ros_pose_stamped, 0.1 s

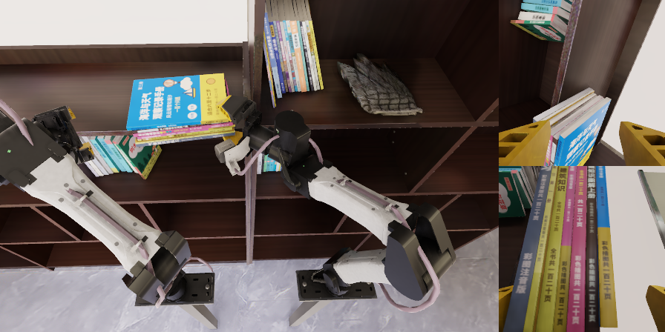R 310 70 46, 57 82 1, -4 1 100, 94. L 225 362 111, 81 9 -58, 54 26 80, 52. Camera -166 19 549, 56 -1 -83, -3 -100 0
right_pose: {position: {x: 0.3103, y: 0.0698, z: 0.0459}, orientation: {x: 0.197, y: 0.675, z: 0.674, w: 0.225}}
right_gripper: {position: 0.0940}
left_pose: {position: {x: 0.2246, y: 0.3617, z: 0.1108}, orientation: {x: 0.523, y: 0.720, z: 0.307, w: 0.339}}
left_gripper: {position: 0.0517}

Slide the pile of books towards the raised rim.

right_pose: {position: {x: 0.2884, y: 0.0756, z: 0.0318}, orientation: {x: 0.201, y: 0.686, z: 0.674, w: 0.187}}
left_pose: {position: {x: 0.2246, y: 0.3617, z: 0.1106}, orientation: {x: 0.523, y: 0.720, z: 0.307, w: 0.339}}
left_gripper: {position: 0.0507}
